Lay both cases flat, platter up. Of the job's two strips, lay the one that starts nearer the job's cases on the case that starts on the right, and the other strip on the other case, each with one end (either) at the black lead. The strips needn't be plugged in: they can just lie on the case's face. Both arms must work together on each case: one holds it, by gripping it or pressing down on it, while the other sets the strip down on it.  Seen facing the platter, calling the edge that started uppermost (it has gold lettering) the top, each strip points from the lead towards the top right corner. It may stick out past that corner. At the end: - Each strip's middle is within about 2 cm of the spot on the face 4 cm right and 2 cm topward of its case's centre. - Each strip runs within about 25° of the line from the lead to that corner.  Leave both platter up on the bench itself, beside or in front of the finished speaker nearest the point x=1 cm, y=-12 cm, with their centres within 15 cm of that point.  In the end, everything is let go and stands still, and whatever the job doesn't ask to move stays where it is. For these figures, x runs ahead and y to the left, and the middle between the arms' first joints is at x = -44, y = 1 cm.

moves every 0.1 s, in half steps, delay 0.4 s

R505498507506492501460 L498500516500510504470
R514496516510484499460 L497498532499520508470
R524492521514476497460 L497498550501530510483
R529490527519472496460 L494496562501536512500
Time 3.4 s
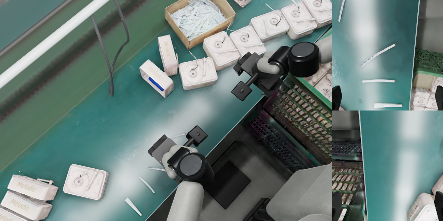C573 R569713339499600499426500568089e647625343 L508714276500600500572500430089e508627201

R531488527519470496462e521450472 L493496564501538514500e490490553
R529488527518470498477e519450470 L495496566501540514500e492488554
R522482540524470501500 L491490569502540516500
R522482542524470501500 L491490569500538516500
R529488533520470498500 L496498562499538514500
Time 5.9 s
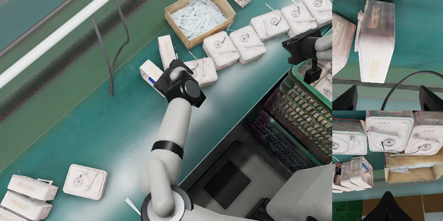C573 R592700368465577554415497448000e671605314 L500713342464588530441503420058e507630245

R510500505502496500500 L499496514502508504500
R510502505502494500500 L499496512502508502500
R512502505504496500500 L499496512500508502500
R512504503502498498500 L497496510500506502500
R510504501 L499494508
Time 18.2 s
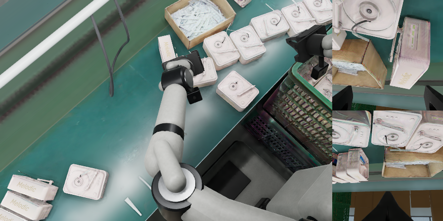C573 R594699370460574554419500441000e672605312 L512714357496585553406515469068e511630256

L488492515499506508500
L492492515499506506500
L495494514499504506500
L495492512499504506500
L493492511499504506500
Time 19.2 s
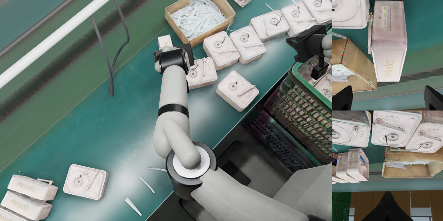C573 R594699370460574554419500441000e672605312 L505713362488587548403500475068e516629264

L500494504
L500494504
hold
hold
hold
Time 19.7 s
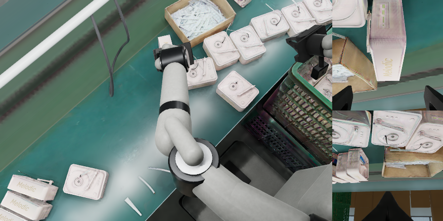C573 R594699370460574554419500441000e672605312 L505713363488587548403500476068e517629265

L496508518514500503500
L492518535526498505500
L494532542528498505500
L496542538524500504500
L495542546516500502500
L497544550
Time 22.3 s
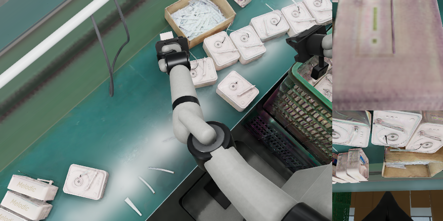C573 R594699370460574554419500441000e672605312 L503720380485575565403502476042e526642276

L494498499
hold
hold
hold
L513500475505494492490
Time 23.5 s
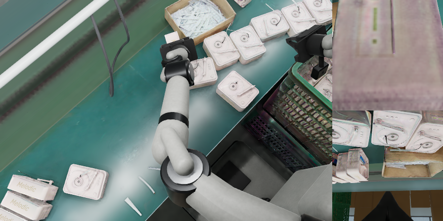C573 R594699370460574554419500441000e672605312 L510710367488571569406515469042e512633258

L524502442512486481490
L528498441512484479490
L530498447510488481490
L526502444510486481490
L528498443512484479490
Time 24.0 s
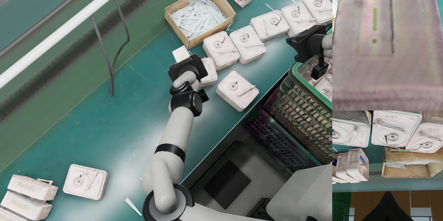C573 R594699370460574554419500441000e672605312 L517709354491565575414532461042e506632243

L530500445510488481490
L530504445512488481490
L532500445516486478490
L531502453512488481490
L522524464512486479490
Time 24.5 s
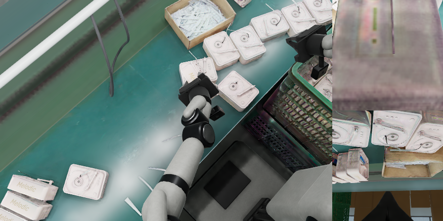C573 R594699370460574554419500441000e672605312 L525710341493561579424548456042e504634231

L517536472519484476490
L516562480517484474490
L509574489512486477490
L500558500512488483490
L506540505511492487490
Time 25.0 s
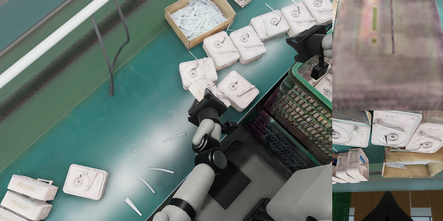C573 R594699370460574554419500441000e672605312 L532714329494551586443568455042e505642223

L501538506509492489490
L497534506505496492490
L502530502
L502512504502500500540
L499500506504500500540
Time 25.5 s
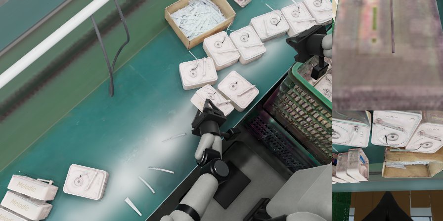C573 R594699370460574554419500441000e672605312 L533729327493545589457579456042e507657222

L500496504502500500540
L498498502502500500523
L498496502502500500508
L498496502
hold
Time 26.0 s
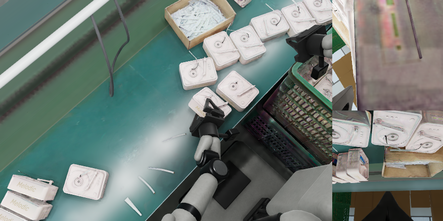C573 R594699370460574554419500441000e672605312 L533733327493545589459580456081e508661223

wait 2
L491510493
L484522484
L478522476
L479514470
L473492467
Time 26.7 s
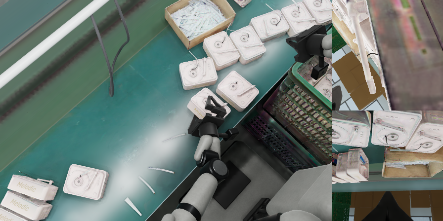C573 R594699370460574554419500441000e672605312 L533733328493544590458581458089e508661222

L468476464
L467452466
L473440469
L486462480
L495488491e500490484
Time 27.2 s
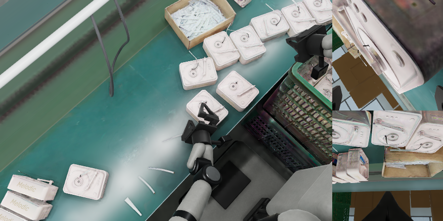C573 R594699370460574554419500441000e672605312 L527735321492544589458580457089e508659219

L506502497e503506492
L506504497
L504504496
L506502499
L504502498
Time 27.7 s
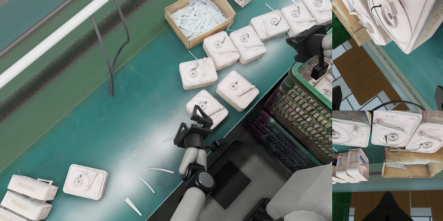C573 R594699370460574554419500441000e672605312 L522726317492543590458580457089e506650213

hold
hold
hold
L496496496490494495460
L493494491481488490460
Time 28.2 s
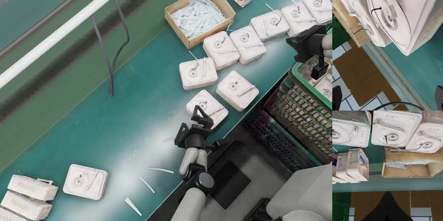C573 R594699370460574554419500441000e672605312 L522726317493544589458580457089e506650212

L483490488475482487460
L477492486471480489470
L480498484471480487486
L479502486471482487500
R482506478500496500500 L481506488471482487500
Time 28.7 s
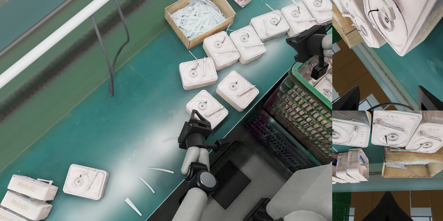C573 R594699370460574554419500441000e672605312 L522726315489555583467577445038e506647211

R465514454500492500500 L485504492473482487500
R468512456500494500500 L492500499485488492500
R464512456500492500500 L492502499486490495500
R460514456502492500500 L492504497483486492500
R452520439498490500500 L490500499483486490500
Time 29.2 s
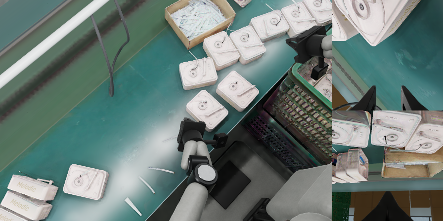C573 R592700367460574554420501440000e672605313 L517728311485576563486561422023e505642210

R452520439498492500500 L492500499483486490500
R454520443500492500500 L490506497481486490500
R454522439500490500500 L492506497483486492500
R456524439498490500500e473526543 L488506497481486492500
R456528439498490500500e469532547 L487508493479484490500
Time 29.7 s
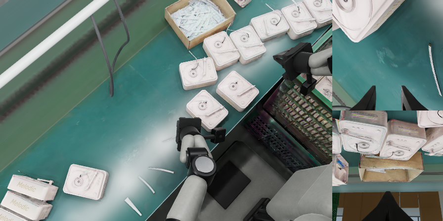C573 R583704355456574552424500435000e668607319 L516729309485586549499549413023e505641212

R465528446498492500500 L482506496483486492500
R467532446498492498500 L485510494481486492500
R457528445500490500500 L485512492477482490500
R463524452498490500500 L486508497481486492500
R467528454498492500500 L488508497483486492500
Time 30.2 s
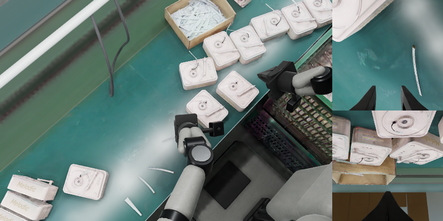C573 R572710342452574548430500429000e660612329 L515731307489594532512533407023e504641216

R464532456500492500500 L489512493477484490500
R466528456500492500500 L486508497481486492500
R464524458500492500500 L490506497485488494500
R466524464502492500500 L492506495486488495500
R466524462500492500500 L490504497486488495500
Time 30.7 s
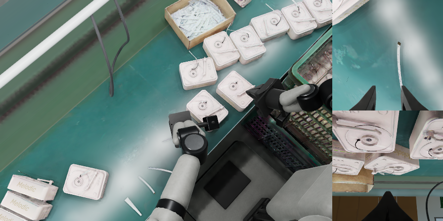C573 R564717330449574544435500424000e650619337 L513734304495599512526513404023e503643220

R479516474e481534512 L492502499492492495500
R480510482500496502500e487530509 L494500501
R484512480 L496500502
R488514481500496498500 L496500502
R486508484
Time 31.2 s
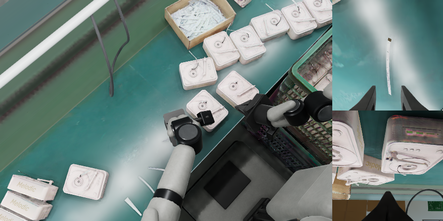C573 R556722321446574540440500420000e640628343 L512736303500600501533501406023e503644224

R489506491
R491506493502498500500
R491506493
R490504495
R491504493
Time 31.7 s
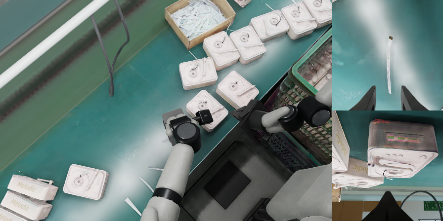C573 R554724317446574539441500419000e637633344 L511736303500600501534501406023e503644224

R490504495502498500500
R492502497
R494500501
R496498502
hold
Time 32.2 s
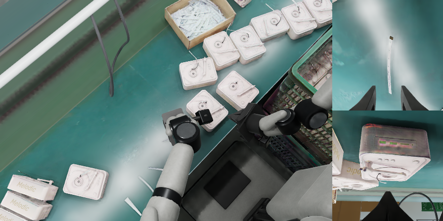C573 R552726315445574538443500418000e634636345 L511736303500600501534500406023e503644224

hold
hold
L494524497
L490540495
L492542495
L500536498
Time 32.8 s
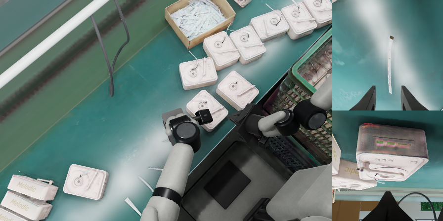C573 R551726315445574538443500418000e634636345 L511736303500600501534500406023e503645224

L502530502
L502526502
L502522502
L502518502
L502516502
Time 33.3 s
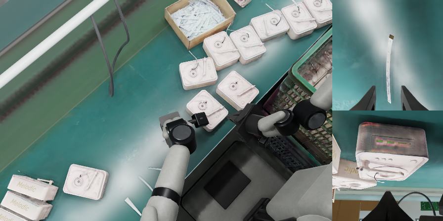C573 R551726315445574539443500418000e634636345 L509744302501600500535499406023e504648225

L502514504
L502510504
L502510502
L502510502
L500512502
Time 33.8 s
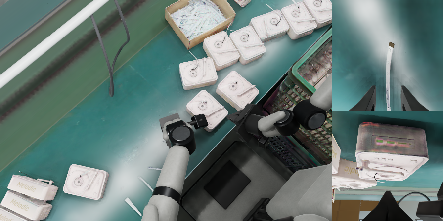C573 R551726315445574539443500418000e634636345 L509748302501600499535499406023e504651226

L502508502
L502506502
L502506504
L502506502
L502506502
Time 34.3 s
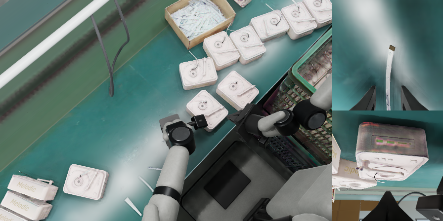C573 R551726315445574539443500418000e634636345 L509749302501600499535499406023e504652226

L502506502
L502506502
L502506502
L502506502
L502506504
L502506502
L502506502
L502506502
L502502502
L502500502
L502500502502502502476
L502500502502502502476
L502500502502500502490
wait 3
L502478500
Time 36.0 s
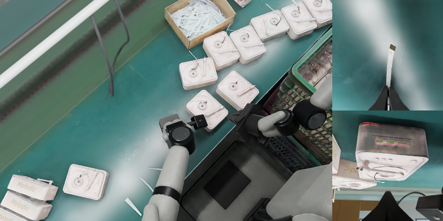C573 R551726315445574539443500418000e634636345 L509749302500600500535499406001e504652226

L502454500
L498418500
L490396497
L490430499
L490474499
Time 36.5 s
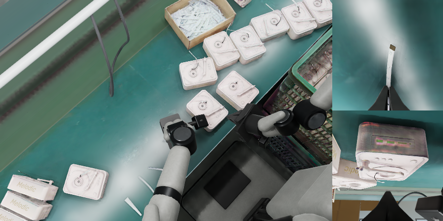C573 R551726315445574539443500418000e634636345 L510745303500600501534501406001e504649226

L501502492
L505504492
L503502494
L500502496
hold
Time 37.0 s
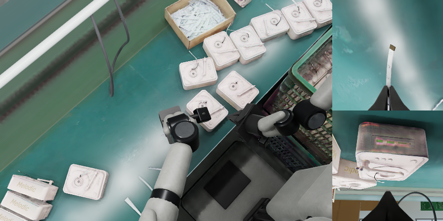C573 R551726315445574539443500418000e634636345 L509731304498600502534503406001e503641223

hold
hold
hold
R490504501500510502500 L514484522500506500499
R482506502500522500500 L530470543500512500499
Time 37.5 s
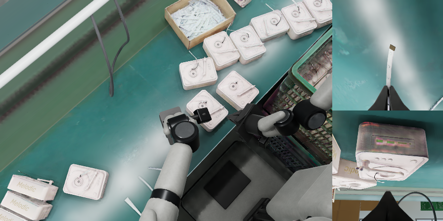C573 R551726315445574539443500418000e633638345 L509732303499600501535501406002e503642224

R478506496498520502500 L531468549502514500499
R481508492496520502500 L530480557502512500499
R484512498498524500500 L532494560500512502499
R478510496498526500500 L543496571502516502499
R485506492496518500500 L533494552504512500499
R484512496496514500500 L527500549504512502499
R481516504498516500500 L528506555502514502499
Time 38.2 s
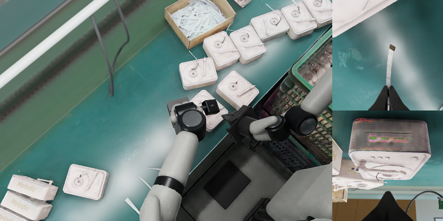C573 R547727316452573549429501429000e628645345 L516729313501600499527498404002e503643231

R479518504498516500500 L542504563502516500499
R481526504496508500500 L532498540502510500499
R483536512e478514496 L508498515
R495534506e486510497 L494500503
R505524488 L494498503
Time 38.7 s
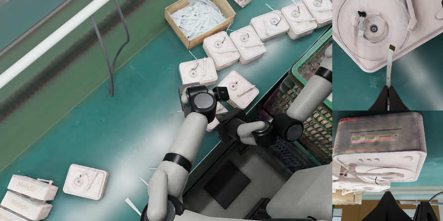C573 R541730317459573555420500440000e622652344 L525729326501600500517499401002e506646242

R512522479 L494498503
R516524484
R509514491 L502514504
R507510491 L503526506
R507508493 L507532507
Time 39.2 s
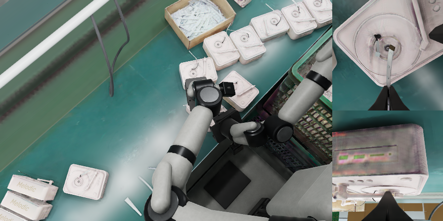C573 R541737318461574555418501442000e619656343 L527729327500600500515500401002e507648245

R507508493 L511526507
R507508493 L509518507
R507508493 L508514505
R507508493 L506514503
R507508493 L504514500
